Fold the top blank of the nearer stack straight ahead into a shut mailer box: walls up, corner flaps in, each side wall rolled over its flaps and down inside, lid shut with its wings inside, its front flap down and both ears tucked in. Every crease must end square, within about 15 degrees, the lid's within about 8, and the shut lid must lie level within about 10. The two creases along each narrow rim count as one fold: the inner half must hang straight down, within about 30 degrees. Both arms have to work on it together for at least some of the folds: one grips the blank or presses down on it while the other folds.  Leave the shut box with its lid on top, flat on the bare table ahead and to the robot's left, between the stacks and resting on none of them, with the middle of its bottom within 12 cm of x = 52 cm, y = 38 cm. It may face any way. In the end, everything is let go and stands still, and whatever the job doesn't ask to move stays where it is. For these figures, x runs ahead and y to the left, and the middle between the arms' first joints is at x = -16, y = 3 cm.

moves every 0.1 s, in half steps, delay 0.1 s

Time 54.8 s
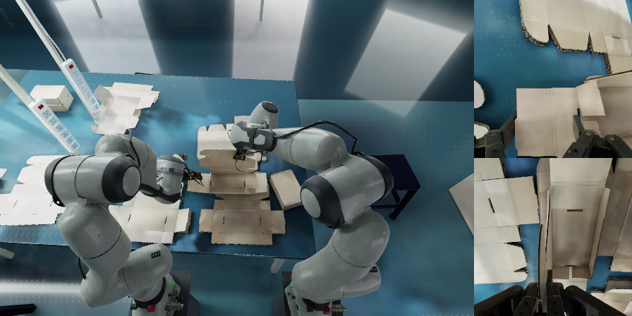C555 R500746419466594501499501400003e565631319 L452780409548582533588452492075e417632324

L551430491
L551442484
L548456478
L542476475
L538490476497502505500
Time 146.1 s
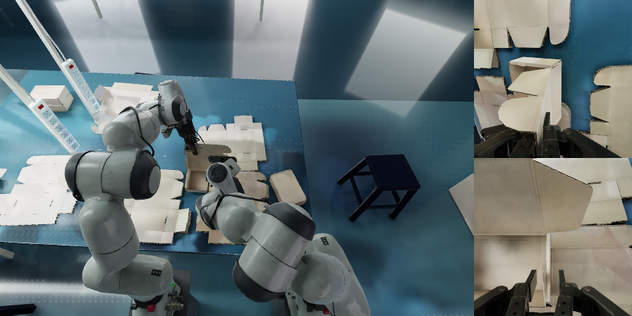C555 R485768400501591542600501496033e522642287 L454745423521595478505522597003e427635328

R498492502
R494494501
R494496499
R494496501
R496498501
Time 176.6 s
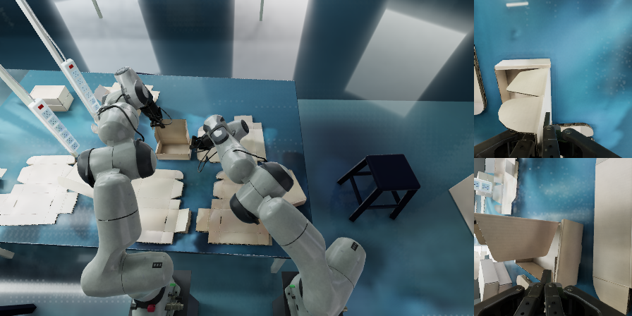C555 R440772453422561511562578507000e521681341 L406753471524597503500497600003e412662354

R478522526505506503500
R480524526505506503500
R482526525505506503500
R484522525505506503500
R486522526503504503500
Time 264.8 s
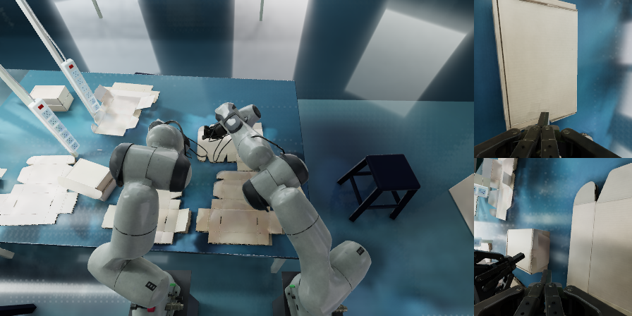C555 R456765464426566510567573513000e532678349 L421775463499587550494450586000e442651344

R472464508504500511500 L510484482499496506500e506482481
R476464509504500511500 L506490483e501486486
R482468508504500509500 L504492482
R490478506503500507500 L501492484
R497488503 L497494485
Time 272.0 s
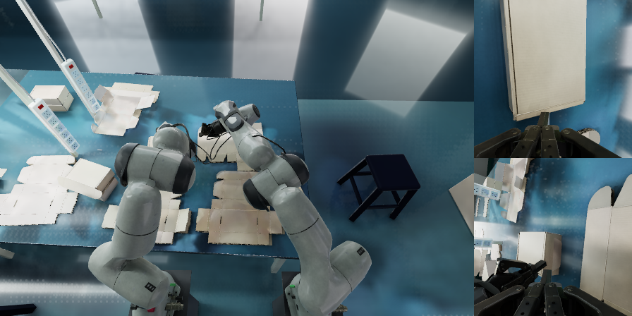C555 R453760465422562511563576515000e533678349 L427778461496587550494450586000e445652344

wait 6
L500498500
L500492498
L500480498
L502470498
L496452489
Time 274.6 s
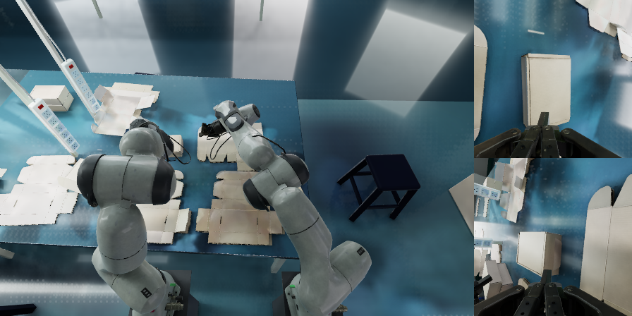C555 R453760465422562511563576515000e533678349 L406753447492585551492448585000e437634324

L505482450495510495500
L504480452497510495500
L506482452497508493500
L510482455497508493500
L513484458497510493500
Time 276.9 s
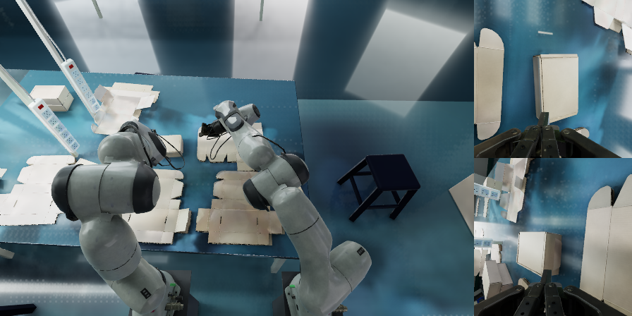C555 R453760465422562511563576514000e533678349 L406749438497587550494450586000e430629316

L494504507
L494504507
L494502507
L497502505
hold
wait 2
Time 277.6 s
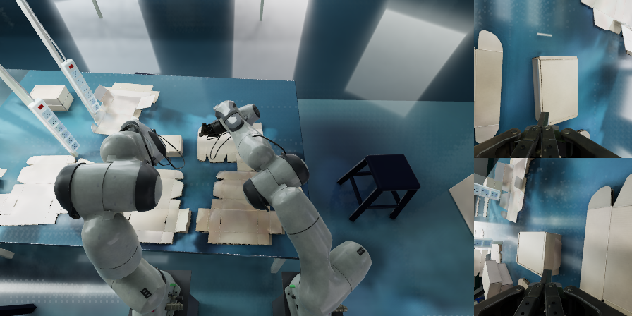C555 R453760465422562511563576514000e533678349 L405750439496587550495450587000e430629317

hold
hold
R513488488500500500517 L496488489502498498517
R525476479500500500518 L493478478502498498517
R535464471500500500533 L488468469500500500533
R541456464502498500520 L491462457500502500520
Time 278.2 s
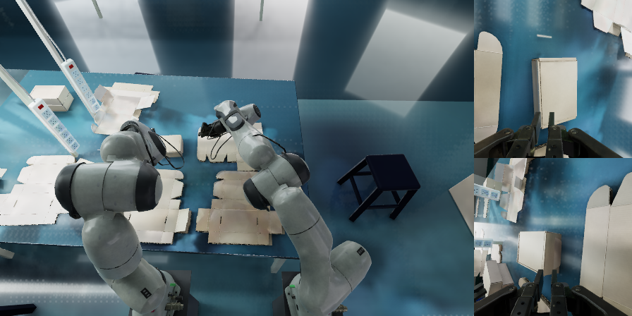C555 R454759464422562511563577513016e533676348 L403749440495586550493450586016e430629316

R544454458502498498534 L499458447501502496534
R545456455502496498521 L508460436500504492521
R545460453502496498534 L511462433500506490535
R545462453502496498521 L513462431500506490522
R545464453505496497534 L515464432500506490534
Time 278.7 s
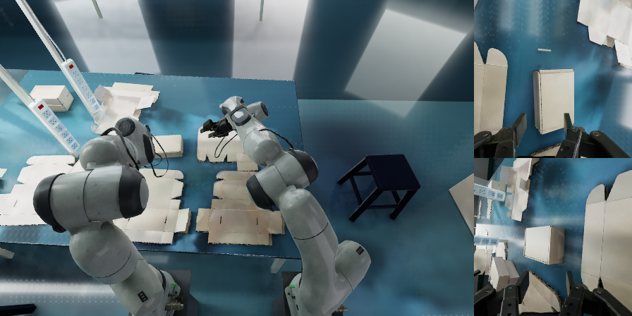C555 R460751459422562511563577512053e535665344 L399743436491586550494450586053e424626310

R545464455505496497521 L513464433500506490522
R532474464505494497517 L514472446500508490517
R520486476505494497500 L520480457500508492505
R509496486505494497500 L524490466499508494500
R506504493505496497500 L525496471499506496500
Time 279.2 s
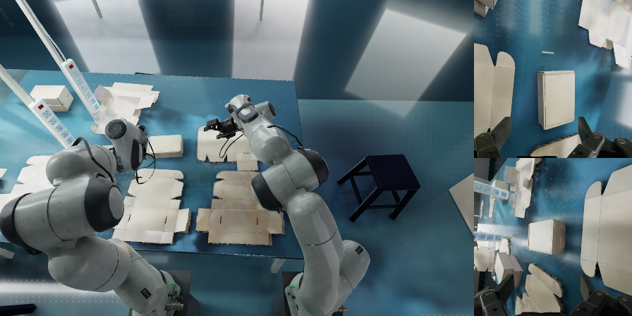C555 R467745453422561512562577512087e538655338 L397737430493586551492449586087e414624300

R503506497505496497500 L524500475499506496500
R502504500505496497500 L520500474499506496500
R502502502505496497500 L515496477499506496500
L512492482
R501498504 L506492489
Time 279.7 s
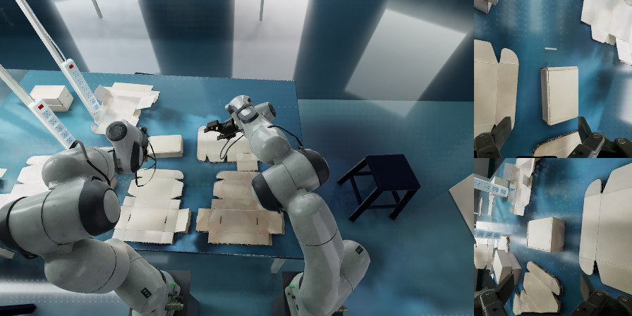C555 R468745452422562511563576514087e538654338 L399738428495587550494450586087e412624297

R499498504 L501494496
R499498504
R497498503 L495504503
R499500504 L495504505
R499500504 L495504505
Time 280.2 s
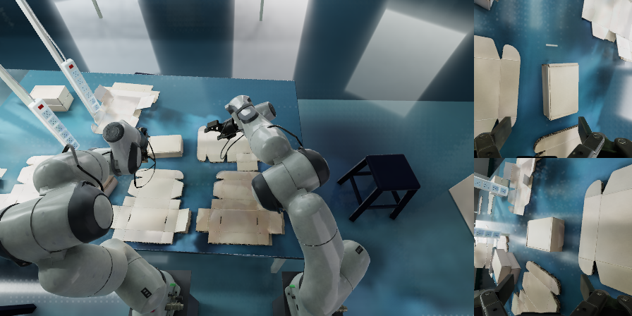C555 R468745452422562511563576515087e538654338 L400737426497586550494450586087e410624294

R499500504 L495504505
R499500504 L497504505
L497504505
L497504505
L497504505
L499504506
L499504506
L499502506
L499500506
L498498508
L496496507
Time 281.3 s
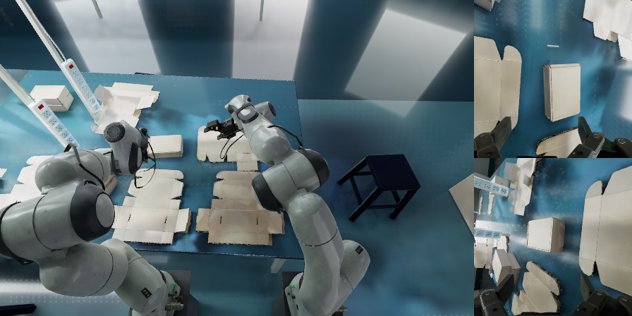C555 R468745452422562511563576515087e538654338 L400738426496587550494450587087e411624295

L499496506
hold
hold
hold
hold
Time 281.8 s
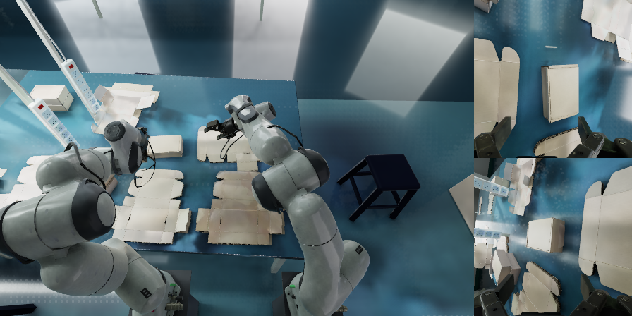C555 R468745452422562511563576515087e538654338 L400737427496587550495450586087e411624296

hold
hold
hold
hold
hold
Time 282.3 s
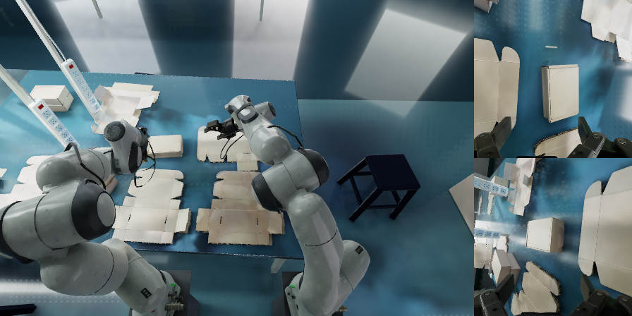C555 R468745452423562511563576515087e538654338 L400737427496587550495450586087e411624296

hold
hold
hold
hold
hold
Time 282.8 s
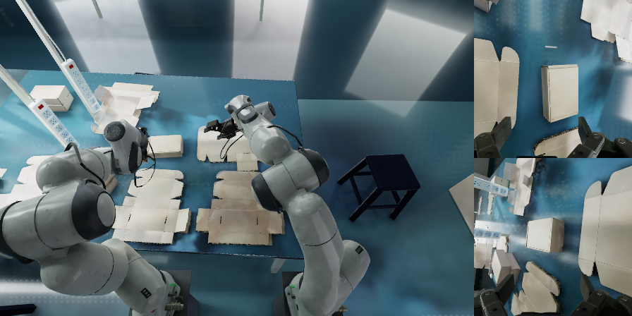C555 R467745452423562511563576515087e538654338 L400737427496586550495450586087e411624296

done
